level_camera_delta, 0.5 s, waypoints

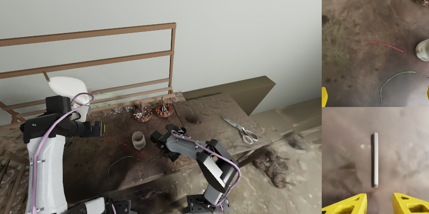R 84 773 301, 32 92 22, 55 0 -83, 23. L -324 509 305, -4 87 49, 100 1 7, 94. Camera 817, 0 76 65, 100 0 0

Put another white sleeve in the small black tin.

R512528509502502498500 L500500500
